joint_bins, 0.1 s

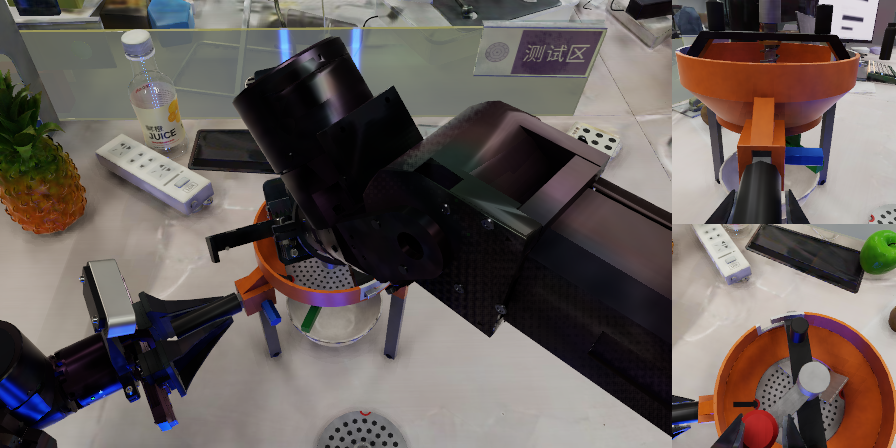R joints 45 100 100 -45 19 18, 380 -9 262, 69 23 -69, 33 -94 1, 17. L joints -12 114 31 87 50 -1, 364 87 126, 47 -88 4, -88 -48 0, 20. Camera 71 -26 604, 65 -1 -76, -1 -100 0

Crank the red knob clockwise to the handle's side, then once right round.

129 133 134 126 129 128 0 128 128 128 128 128 128 0
